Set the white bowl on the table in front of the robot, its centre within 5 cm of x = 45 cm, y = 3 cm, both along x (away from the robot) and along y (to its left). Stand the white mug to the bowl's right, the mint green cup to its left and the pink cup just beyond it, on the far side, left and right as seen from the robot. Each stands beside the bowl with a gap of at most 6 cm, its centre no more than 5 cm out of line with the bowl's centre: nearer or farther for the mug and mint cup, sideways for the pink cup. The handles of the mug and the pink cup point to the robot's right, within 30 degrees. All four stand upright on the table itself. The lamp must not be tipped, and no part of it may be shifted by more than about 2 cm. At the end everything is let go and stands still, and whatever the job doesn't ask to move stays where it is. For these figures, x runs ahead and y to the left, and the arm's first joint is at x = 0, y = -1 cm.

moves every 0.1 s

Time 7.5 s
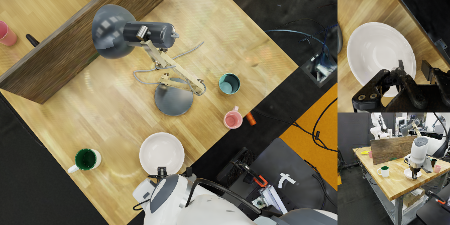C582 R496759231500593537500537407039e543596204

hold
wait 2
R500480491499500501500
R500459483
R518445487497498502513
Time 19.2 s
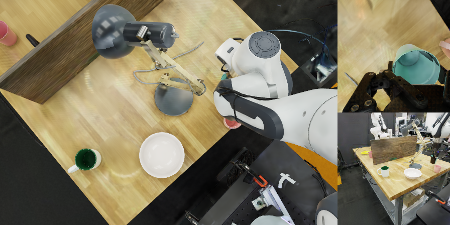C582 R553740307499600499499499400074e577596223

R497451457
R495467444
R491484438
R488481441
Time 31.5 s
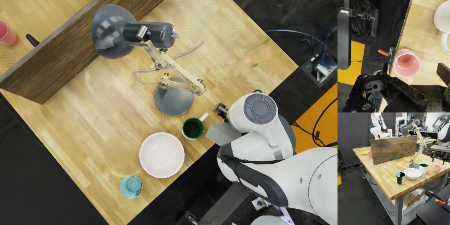C582 R555744276502600502416500554088e574588208

R513502512497494503500
hold
R495499497
hold
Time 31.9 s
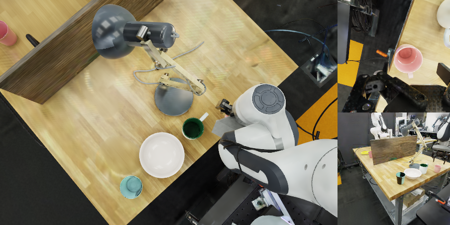C582 R556744278500600500414500551088e575589210

R502499499
hold
hold
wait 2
R500518501
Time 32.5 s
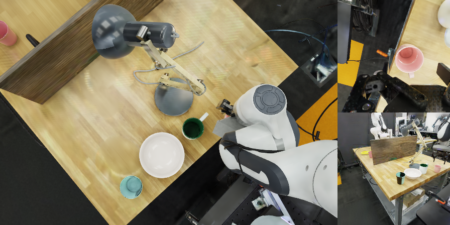C582 R557745277500600500414500551088e575589211

R501536501
R501540501
R501528503
R500509503501500500460
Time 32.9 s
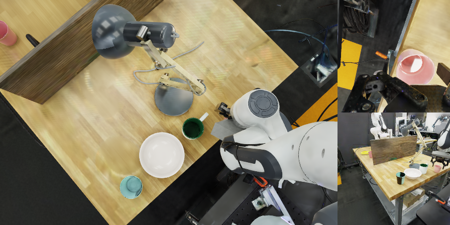C582 R557757277500600500414500551088e574595223

R500505501501500500460
R501503500500500500460
R501502500500500500460
R500493501500500500460
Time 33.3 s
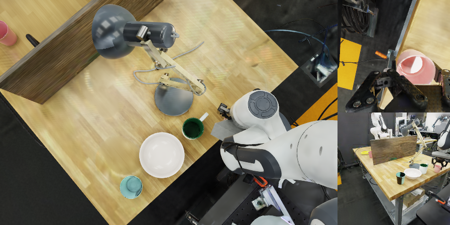C582 R557758278500600501414499551063e574596223

R500486501500500500460
R500478499500500500460
R500477498499500500460
R500484498
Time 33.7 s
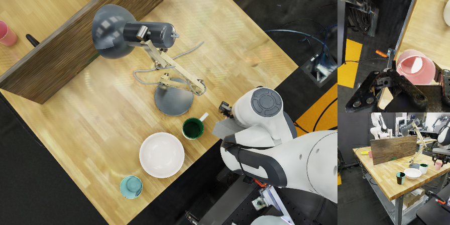C582 R557751278500600501414499551063e575592217

R500490500
R500497500
hold
hold
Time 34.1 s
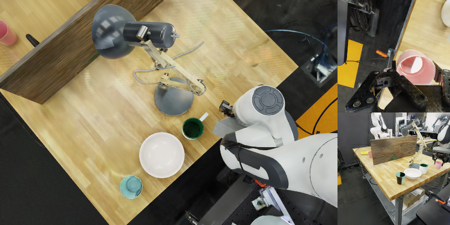C582 R557748278500600500414500551063e576590212

hold
R496477496500502500490
R492453493501505500490
R477446481500506499490
R465460470499506500490
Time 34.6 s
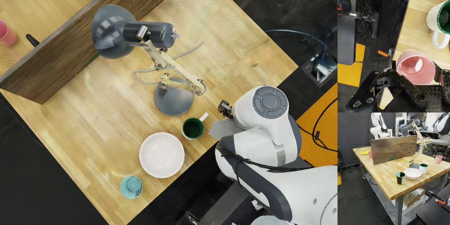C582 R551731273500600501418500557063e575584194

R454484464499507500490
R453494464500507500490
R450500465500506500490
R447500469501506501490
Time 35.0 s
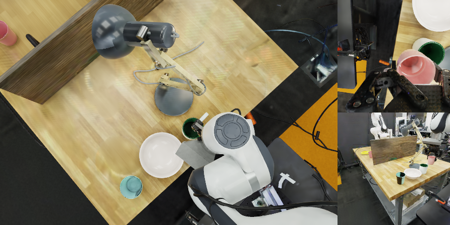C582 R530728258500600501423500564063e572584184

R444499479501507500490
R440500486500507500490
R438501502499506500490
R440501512499506500490
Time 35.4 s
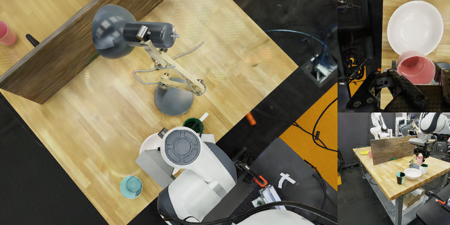C582 R505728253500600501430499571063e567585191

R443501524500507500490
R444501529500507499490
R447507532500506499490
R448512533500506499490
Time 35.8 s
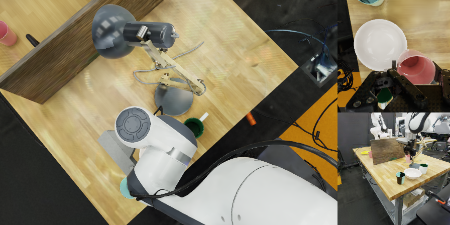C582 R484729263500600501436499577063e561591210

R458530527500506500490
R466544522500507499490
R481555514500506499490
R488554510501505500490
